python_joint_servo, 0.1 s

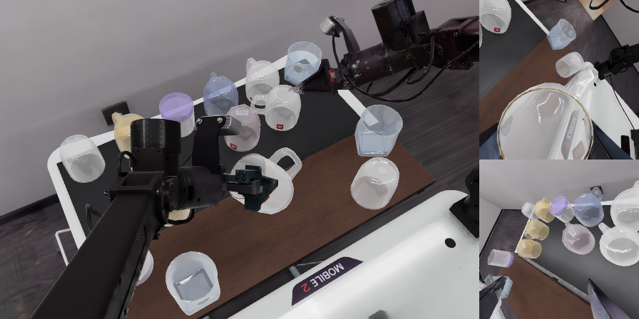R joints 11 75 40 -7 -35 17, 322 -145 215, 48 68 -56, 33 -73 -60, 87. L joints -29 73 41 -21 46 1, 199 50 220, -1 -84 -55, -72 -38 59, 77. Camera -78 235 785, 48 -28 -83, -50 -87 0
right.servo_j([0.195, 1.317, 0.705, -0.120, -0.611, 0.299])
right.gripper.move(0.087)
left.servo_j([-0.512, 1.267, 0.713, -0.358, 0.799, 0.026])
left.gripper.move(0.077)

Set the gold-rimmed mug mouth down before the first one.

right.servo_j([0.163, 1.251, 0.621, -0.031, -0.827, 0.419])
right.gripper.move(0.088)
left.servo_j([-0.474, 1.274, 0.675, -0.132, 0.939, -0.225])
left.gripper.move(0.036)
